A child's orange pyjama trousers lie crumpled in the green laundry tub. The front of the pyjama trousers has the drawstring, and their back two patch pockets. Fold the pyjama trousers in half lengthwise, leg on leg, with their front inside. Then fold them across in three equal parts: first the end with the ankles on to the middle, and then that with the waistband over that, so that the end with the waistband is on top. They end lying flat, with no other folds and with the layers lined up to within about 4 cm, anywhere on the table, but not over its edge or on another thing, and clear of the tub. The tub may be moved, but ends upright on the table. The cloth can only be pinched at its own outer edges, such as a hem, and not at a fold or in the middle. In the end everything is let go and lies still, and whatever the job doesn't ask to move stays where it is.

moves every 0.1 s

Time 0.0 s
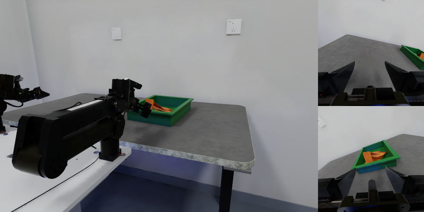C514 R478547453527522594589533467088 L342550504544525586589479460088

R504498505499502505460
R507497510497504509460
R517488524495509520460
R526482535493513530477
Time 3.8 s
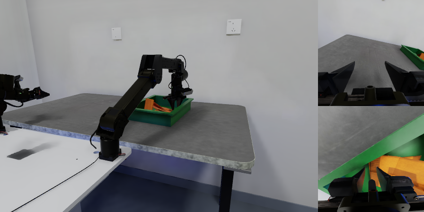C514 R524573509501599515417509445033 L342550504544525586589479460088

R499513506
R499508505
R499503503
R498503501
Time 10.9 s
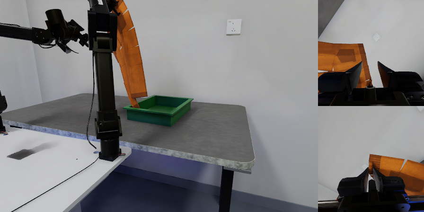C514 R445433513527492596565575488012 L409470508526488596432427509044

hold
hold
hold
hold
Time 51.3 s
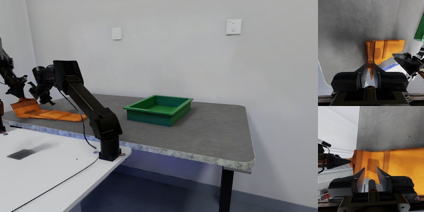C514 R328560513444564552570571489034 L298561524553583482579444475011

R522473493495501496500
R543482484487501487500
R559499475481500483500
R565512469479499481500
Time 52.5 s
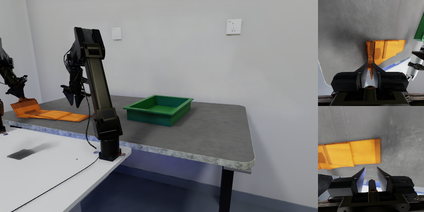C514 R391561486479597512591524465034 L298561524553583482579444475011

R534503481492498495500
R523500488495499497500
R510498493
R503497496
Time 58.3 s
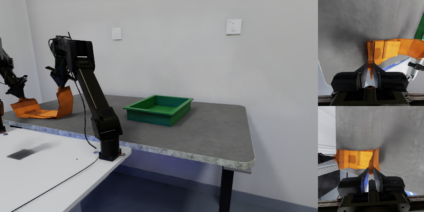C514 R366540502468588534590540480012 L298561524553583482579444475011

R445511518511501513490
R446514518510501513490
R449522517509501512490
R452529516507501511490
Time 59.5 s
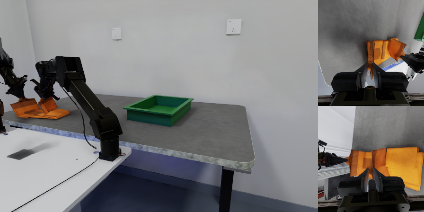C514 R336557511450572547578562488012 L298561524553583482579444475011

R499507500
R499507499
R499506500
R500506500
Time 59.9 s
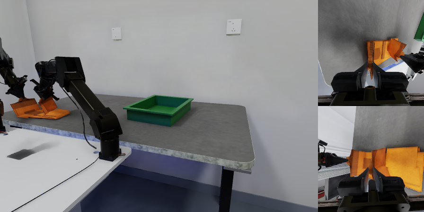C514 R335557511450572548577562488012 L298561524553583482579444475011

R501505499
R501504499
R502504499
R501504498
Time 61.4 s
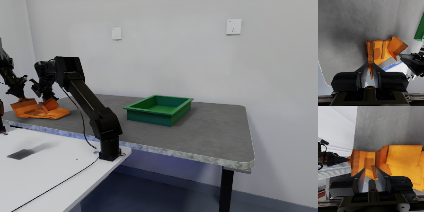C514 R334557511448571548577563489032 L298561524553583482579444475011

R503503502
R504503503
R503503502
R502502501
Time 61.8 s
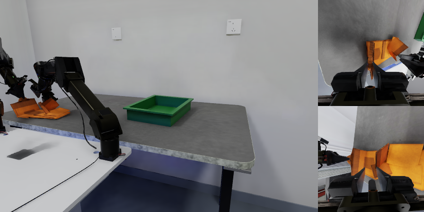C514 R333557510448571547577563489033 L298561524553583482579444475011

R498503502501500501500
R494504504503500502500
R482505508506500506500
R474508512509501509500
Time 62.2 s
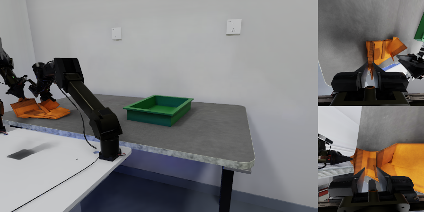C514 R329558511444566551573568494033 L298561524553583482579444475011

R484496509507501507500
R497478506505501505500
R511448495500500503500
R523440484494499499500
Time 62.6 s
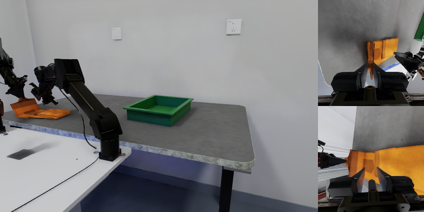C514 R334560511449570549576564488034 L298561524553583482579444475011

R536451470487498496500
R545464464484498496500
R547469463487498499500
R545466464490498502500
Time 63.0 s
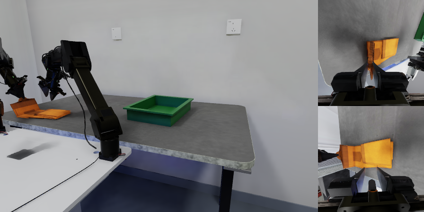C514 R351553499457584533582552476034 L298561524553583482579444475011

R542463465493497505500
R542464466493498505500
R537467470494497505500
R533470473495497505500
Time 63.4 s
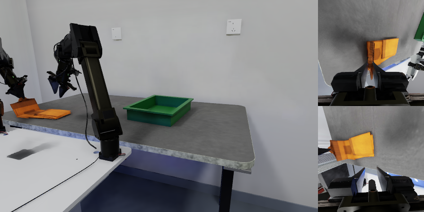C514 R373546484458589518583546468034 L298561524553583482579444475011

R520474482498497505500
R510477489501498505500
R499480496503498505500
R494481500504498505500
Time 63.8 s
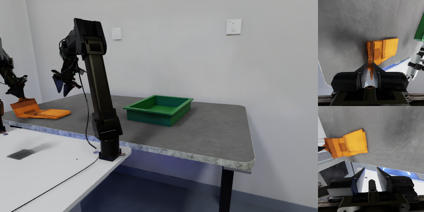C514 R380544479459590513583543465034 L298561524553583482579444475011

R491481503505498506500
R491481504505498506500
R491481504506498506500
R491481504506498506500
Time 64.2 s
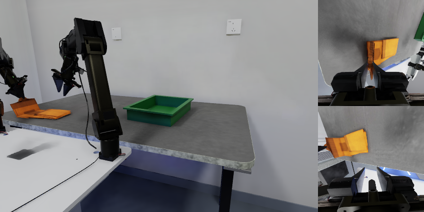C514 R379542479457589514583545466034 L298561524553583482579444475011

R493485503504499505500
R495492502502499503500
R498496501
R499498500
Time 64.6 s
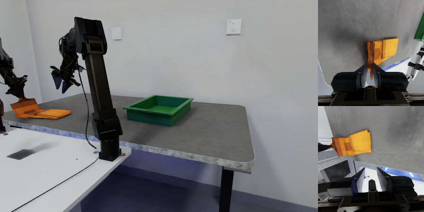C514 R378540480454587516582548468034 L298561524553583482579444475011

R499498500
hold
hold
hold
R507499497 L499493501501500501490
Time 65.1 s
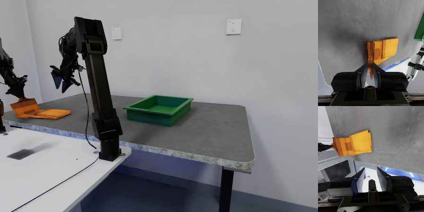C514 R378539479454587516581549469034 L298561524553583482579444475011

R514497494 L499486502503500501490
R531493487 L501467503509499503490
R545491480 L502452503515498505490
R552489477 L518452498513497501490
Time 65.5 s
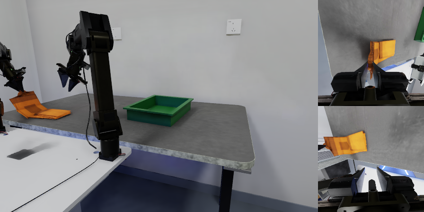C514 R390536474453587517581549468034 L298548525549587493582452469011

R552490476 L533462492508496497490
R550492477 L545474488502497494490
R549492477 L550478487500498494490
R533495483 L552485486497499494490
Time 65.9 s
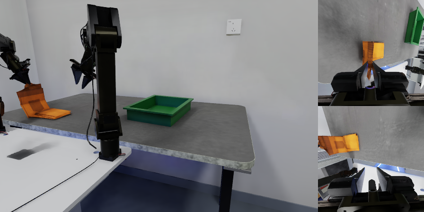C514 R409531466453587517581550468034 L315538520554584496579448469011

R518498489 L552489485495501495490
R507501494 L552498485492504496490
R504501496 L552504484489506498490
R503500497 L550513485491505502490
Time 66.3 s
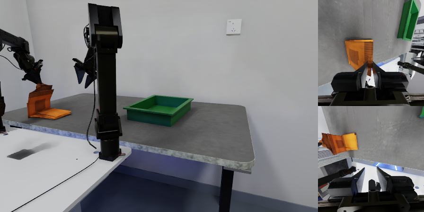C514 R412531464453587517581550469034 L336539513555581482575442469011

R503500498 L547518486494503504490
R503501498 L542526489500500508490
R502500498 L539532492504499511490
R503500497 L534538496506498512490
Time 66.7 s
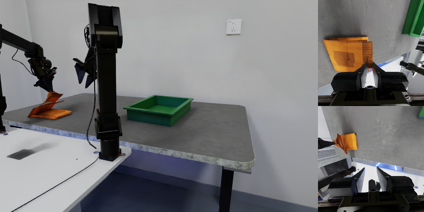C514 R413531464453587517581550469034 L353550506546585477579448468011

R503500497 L530542499507497512490
R503501497 L523540502507497511490
R503501498 L520537505507497509490
R503501498 L513530507506497507490
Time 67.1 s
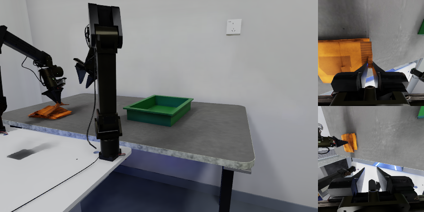C514 R413531464453587517581550469034 L361563504536591480585460467011

R502500498 L509524507506498506490
R502500498 L506515507505499504490
R502500498 L504510506504499503490
R501501498 L502505506503499501490
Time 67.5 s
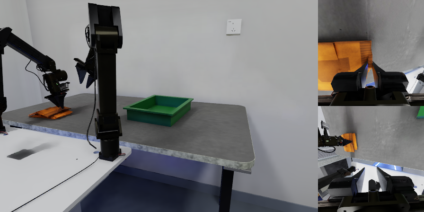C514 R414531464453587516581549469034 L363571504530594484588466466011

R501501498 L501502505
L500500505
L500500505
L500500504
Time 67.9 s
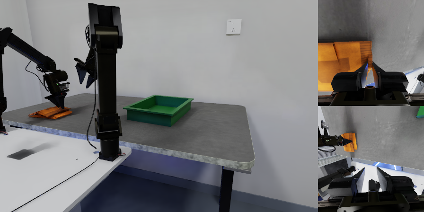C514 R414531463453587516581549469034 L363571504530594484588466466011

L500500505
L500500504
L500499502
hold
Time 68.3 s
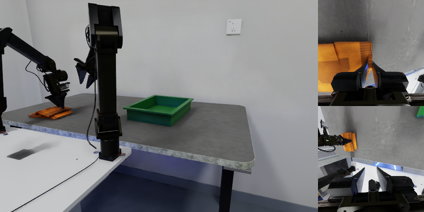C514 R414531463453587516581549469034 L363571505530594485588466466011

hold
hold
L500499501500500500524
L500499501500500500524
L500500500500500500518
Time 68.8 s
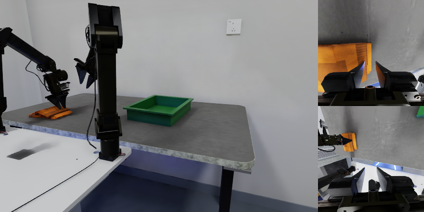C514 R414531463453587516581549469034 L363571506530594486588466466033

hold
hold
hold
hold
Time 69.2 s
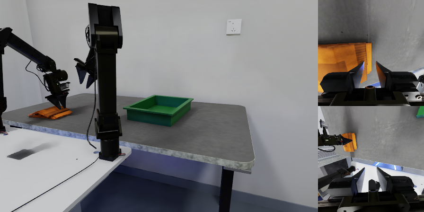C514 R414531463453587516581549469034 L363571506530594486588466466034

L497493500
L494485500
L482468497501500503500
L472455492502501505500
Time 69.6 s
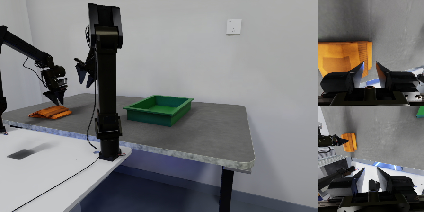C514 R414531463453587516581549469034 L359563506529595488589468466034

L461452485503501509500
L456456479503501511500
L458463478502501512500
L462467481501501511500
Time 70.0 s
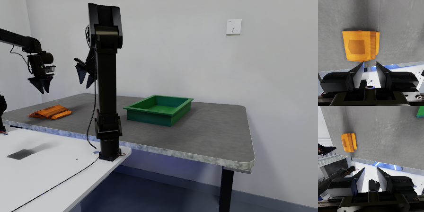C514 R414531463453587516581549469034 L346547500519598492592480466034

L473477487501501508500
L481485490500501505500
L491493495
L497497498
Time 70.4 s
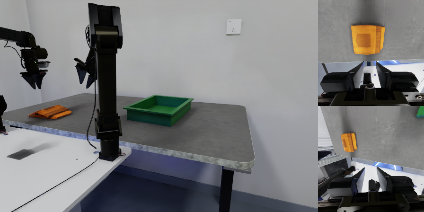C514 R414531463453587516581549469034 L338541497512599493593487465034

hold
hold
hold
hold
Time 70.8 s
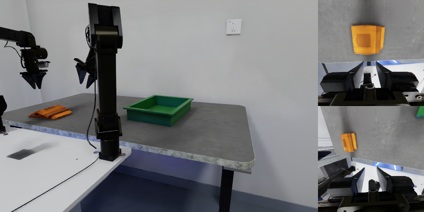C514 R414531463453587516581549469034 L338541497512599493593487465034

hold
hold
hold
hold
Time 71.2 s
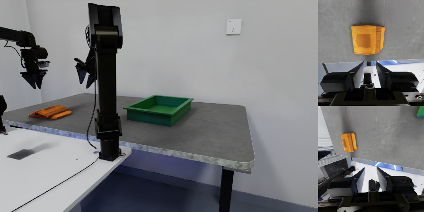C514 R414531463453587516581549469034 L338541497511599493593487465034

hold
hold
hold
hold
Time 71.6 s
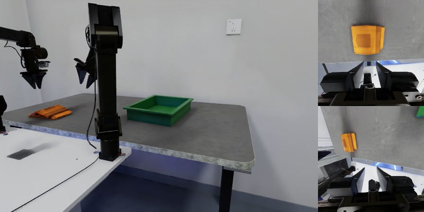C514 R414531463453587516581549469034 L338541497511599493593487465034

done
